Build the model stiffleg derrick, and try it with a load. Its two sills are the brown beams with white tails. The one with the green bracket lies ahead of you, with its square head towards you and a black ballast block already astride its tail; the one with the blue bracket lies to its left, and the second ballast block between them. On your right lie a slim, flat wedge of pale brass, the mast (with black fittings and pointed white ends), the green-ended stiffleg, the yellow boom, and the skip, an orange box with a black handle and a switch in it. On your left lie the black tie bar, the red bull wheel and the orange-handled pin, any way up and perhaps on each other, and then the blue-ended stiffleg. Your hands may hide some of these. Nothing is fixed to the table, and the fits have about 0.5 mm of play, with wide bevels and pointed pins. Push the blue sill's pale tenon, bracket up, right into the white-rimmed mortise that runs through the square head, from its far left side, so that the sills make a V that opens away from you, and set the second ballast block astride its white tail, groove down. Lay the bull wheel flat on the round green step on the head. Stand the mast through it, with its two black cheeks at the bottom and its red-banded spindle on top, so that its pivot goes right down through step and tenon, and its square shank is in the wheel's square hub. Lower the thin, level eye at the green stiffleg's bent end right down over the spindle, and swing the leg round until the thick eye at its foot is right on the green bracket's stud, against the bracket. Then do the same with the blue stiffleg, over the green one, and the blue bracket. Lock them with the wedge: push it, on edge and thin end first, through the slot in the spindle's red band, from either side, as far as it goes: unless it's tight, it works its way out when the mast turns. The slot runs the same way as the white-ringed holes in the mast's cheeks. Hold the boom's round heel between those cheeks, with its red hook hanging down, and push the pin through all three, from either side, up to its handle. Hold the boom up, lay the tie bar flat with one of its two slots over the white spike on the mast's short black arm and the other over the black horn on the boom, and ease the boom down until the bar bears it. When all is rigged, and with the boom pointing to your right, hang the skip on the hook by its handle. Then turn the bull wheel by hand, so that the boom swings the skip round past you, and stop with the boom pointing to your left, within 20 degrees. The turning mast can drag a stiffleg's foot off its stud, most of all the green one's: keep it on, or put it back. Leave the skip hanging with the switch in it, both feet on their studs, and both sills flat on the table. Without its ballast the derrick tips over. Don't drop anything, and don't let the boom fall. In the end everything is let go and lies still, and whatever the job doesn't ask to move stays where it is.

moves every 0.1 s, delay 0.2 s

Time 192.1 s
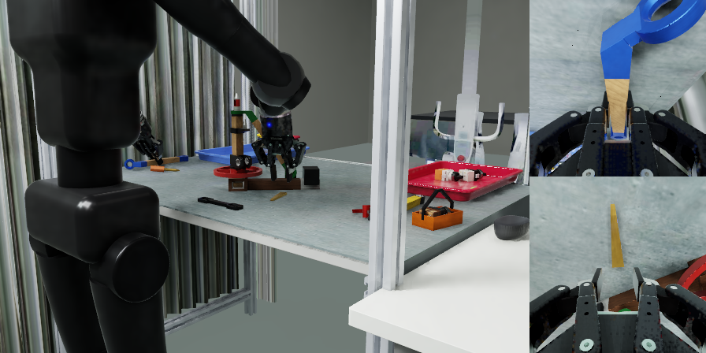C511 R511562564508597523411496545040e507498491 L410567681534584541580497440019e381475611

L500490500
L500480500
L500472504
L500471504
L500482503
L500492504
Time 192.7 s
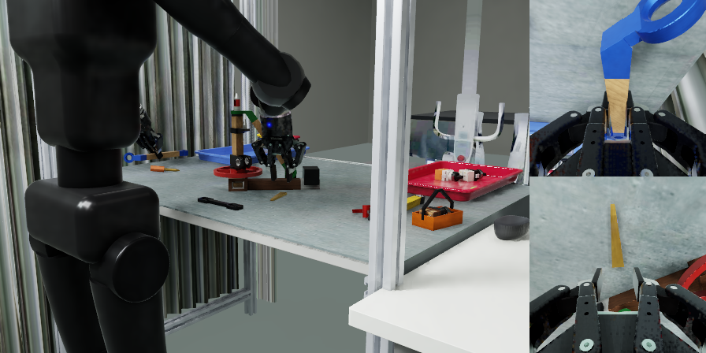C511 R511562564508597523411496545040e507498491 L410559680534585541580497440019e378467614

L499499502
hold
hold
hold
L509490490496495495490
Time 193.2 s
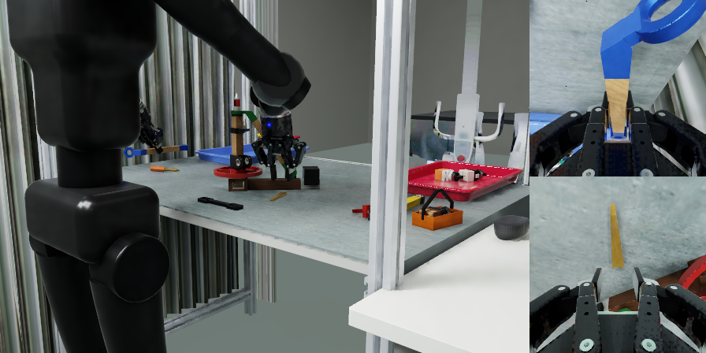C511 R511562564508597523411496545040e507498491 L410557681534584541580497440019e376462615

L518481479492490490490
L525473476492488487490
L525471477492488487490
L526470475492488487490
L527470474492488488490
L528469472492489488490
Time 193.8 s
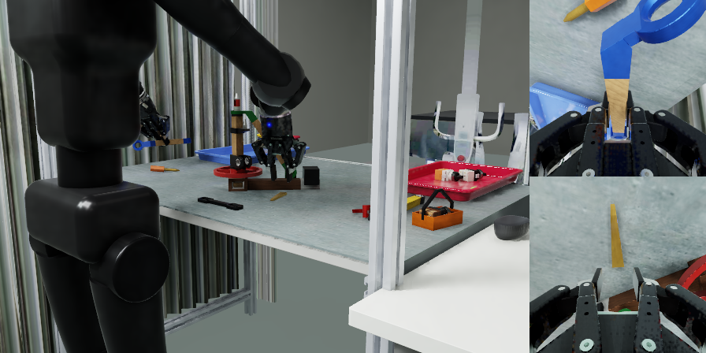C511 R511562564508597523411496545040e507498491 L421547668543583537588472460019e369453616

L528468473492489487490
L528469472492488487490e483494497
L528470471492488488490e485497497
L527471469491489487490
L527472470491489488490
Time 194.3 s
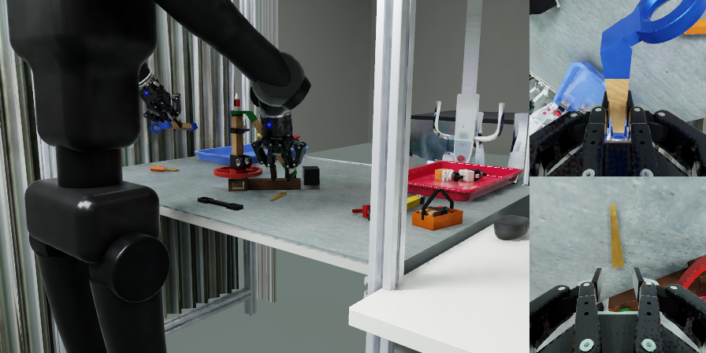C511 R511562564508597523411496545040e507498491 L435531652553578535585449486019e363446615

L527472471492488488490
L528472470492489488490
L525476472492490489490
L523480475493491490490
L518486479495494492490
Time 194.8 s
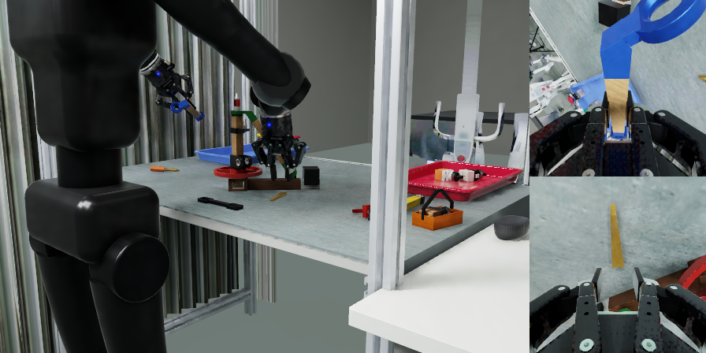C511 R511562564508597523411496545040e507498491 L448518638561571536572432513019e361446615

L518486479494493492490e504508501
L520485477493491491490e507510501
L517489480495494493490
L517490479494494492490
L521487476492490489490
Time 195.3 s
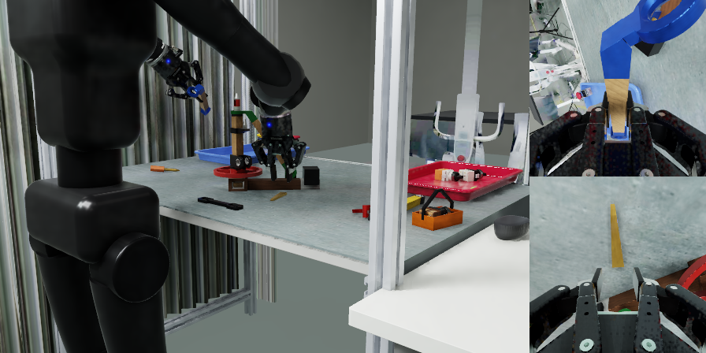C511 R511562564508597523411496545040e507498491 L457511627565565538558424530019e364449616

L515492482494494493490
L514495482494495493490
L518492480493490490490
L521495474491490489490
L520498475491490489490
